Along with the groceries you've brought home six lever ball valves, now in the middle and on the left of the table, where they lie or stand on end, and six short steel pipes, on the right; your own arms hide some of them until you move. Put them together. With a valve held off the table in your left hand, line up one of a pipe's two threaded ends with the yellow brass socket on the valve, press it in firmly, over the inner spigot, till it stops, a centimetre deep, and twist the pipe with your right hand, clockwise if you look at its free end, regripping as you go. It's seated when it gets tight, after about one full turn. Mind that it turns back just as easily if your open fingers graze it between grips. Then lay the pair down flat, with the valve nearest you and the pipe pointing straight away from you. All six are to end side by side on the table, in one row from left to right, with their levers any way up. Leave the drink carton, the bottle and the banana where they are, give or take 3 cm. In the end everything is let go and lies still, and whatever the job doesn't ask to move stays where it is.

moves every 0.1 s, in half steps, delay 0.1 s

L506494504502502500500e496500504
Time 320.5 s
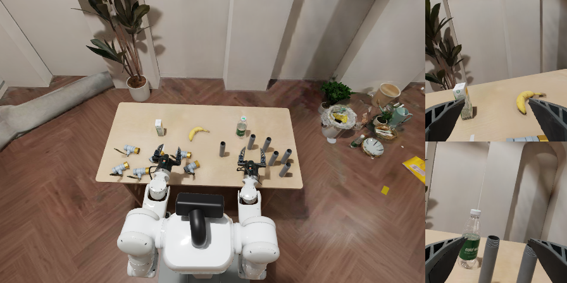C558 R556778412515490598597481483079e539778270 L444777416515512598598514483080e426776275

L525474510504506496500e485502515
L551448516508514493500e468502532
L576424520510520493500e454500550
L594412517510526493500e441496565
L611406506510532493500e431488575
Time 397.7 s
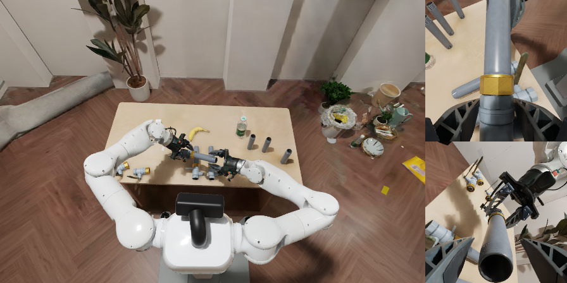C558 R496770393414531540485409538061e601723311 L472782405565575490464519409040e392707347

R502498500593468459500e499512492
R502502500593468457500
R502502500552482476460
R500500500510496495460
R500500500500500500472
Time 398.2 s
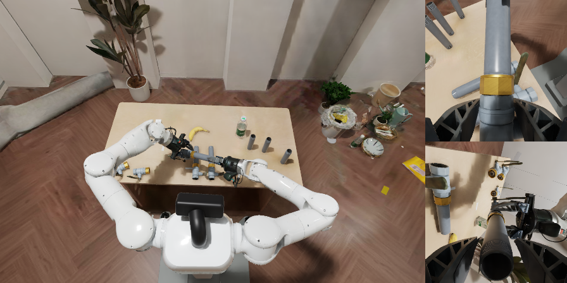C558 R496770393414530540459412478033e601724310 L472782405565575491464519409040e392707347

R500500500500500500486
R500500500500500500486
R500500500500500500486
R496502502
R494502502
R494502502459514519490
R496502502420530536490
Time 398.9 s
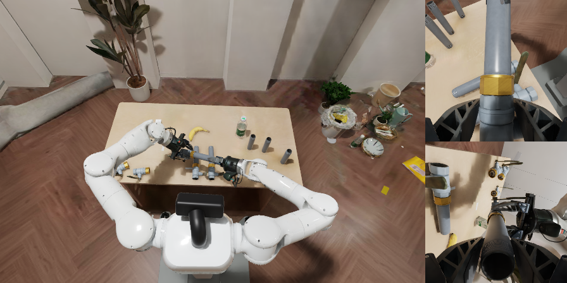C558 R496770393414530540464407492033e600724310 L471782406565576491464519409040e392707347

R498502500413532541490 L504500498
R498502498411530541490 L504500498
R498502498411530541490 L504500498
R498500498411530541490 L504500498
R496502498411532543490
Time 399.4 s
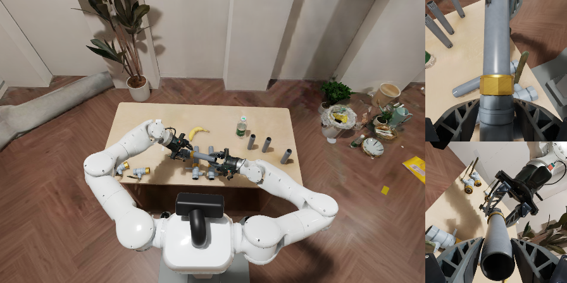C558 R496770393414531540510433573033e600725310 L471782406565576491464520409040e392707347

R496502498411532543490e498518494
R496500498411530541490e496520494
R496500498411530543490
R496500498411532543490
R496500498411532543490
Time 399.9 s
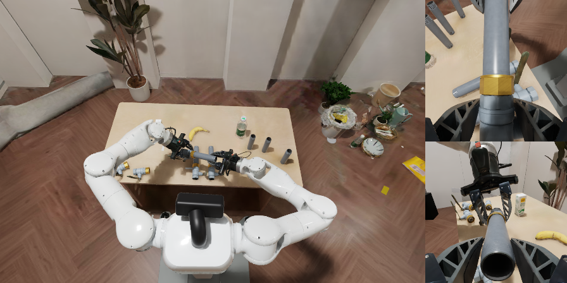C558 R496770393414531540548521585033e600728309 L472782406565576491464520409040e392707347

R496500500411532543490
R496500500411532543490
R496500500411530541490
R496500500411530541490
R496500500413532543490
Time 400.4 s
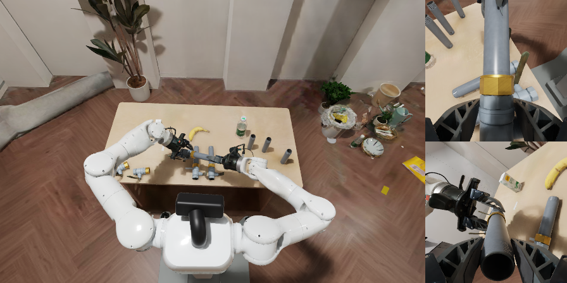C558 R495770393414531540537593508033e599730309 L472782406565576491464519409040e392707347

R496500500411532543490
R496500500450518524529
R496500500490502505529
R498498500500500500519 L496500504
R500498500 L494500504
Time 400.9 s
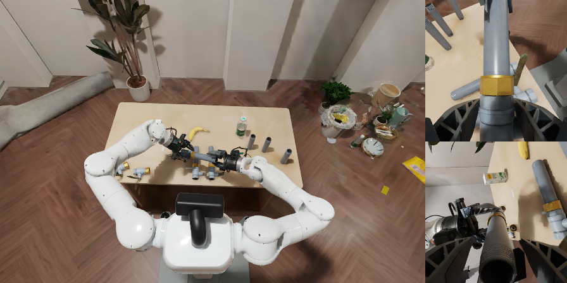C558 R495770393414531540522595476060e599732309 L473782405565575490463519409040e392707347

L494500504
Re498508496 L494500504
Re498510496 L496500502
L496500502
hold
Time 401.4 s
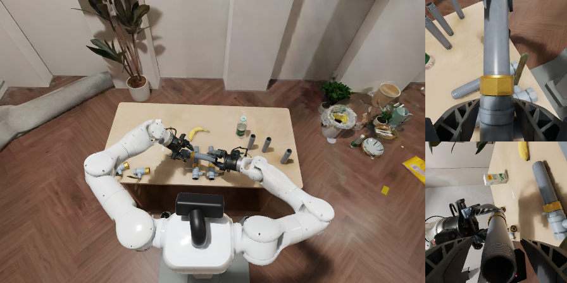C558 R495770393414530541522595476060e599732308 L472782405565575490464519409040e392707347

hold
hold
hold
hold
R521492490
R543484481
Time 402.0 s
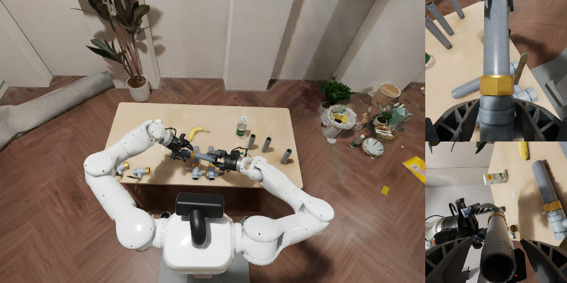C558 R497769391413530540522595476060e600730305 L472782405565575490464519409040e391707346

R559482480 L484510505498490500490
R559484480 L471518510496482500490
R557484480 L474524500492472503490
R556482478 L489524491490466503490
R554492494514504493493 L497522484490466503490
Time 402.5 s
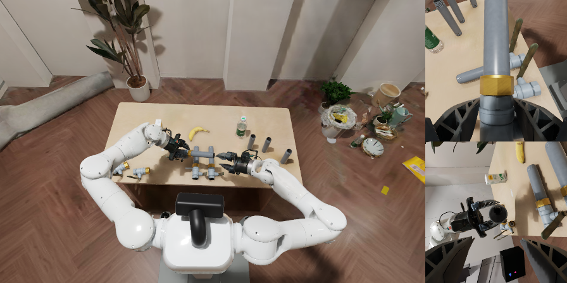C558 R509765386413530540522595477060e604724298 L467785408564576502483516403040e388707343

R549502510527506486493 L495522484488466503490
R545506513529506484500 L495522482488466503490
R545504513529508484500 L495524484490466503490
R545504513529508484500 L495524482490466503490
R543506511529506484500 L495522484490466503490
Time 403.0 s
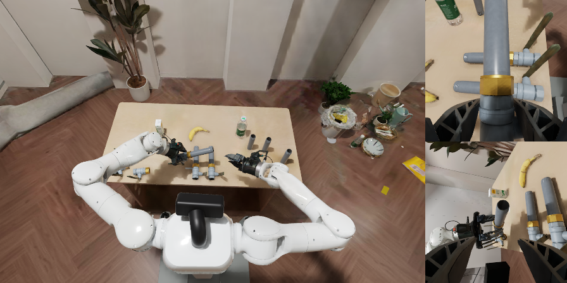C558 R520765389420529553535594501054e606718291 L464791406558580517518508402040e382708337

R545508511529506484500 L497518486490466503490
R545508509527508484500 L499518486490466503490
R545508511527508484500 L499520484490466503490
R543508511529506484500 L499520484490466503490
R545510511529506484500 L497520486490468503490
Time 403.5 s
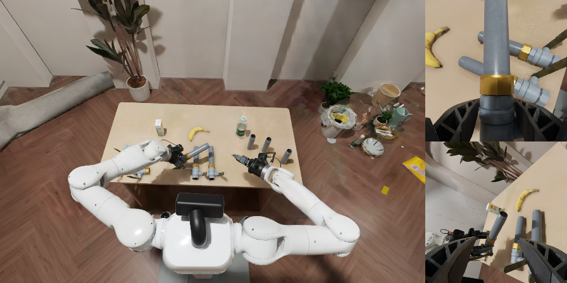C558 R531766392427524564549583525054e607715287 L461795405547583529550501414040e380711334

R547510510529504484500 L497518488492468503490
R545510511527498482500 L497518488492466503490
R545510511523494480500 L499520486490466503490
R543506511520488478500 L499520486490468503490
R539504513520484478500 L501520486492468503490
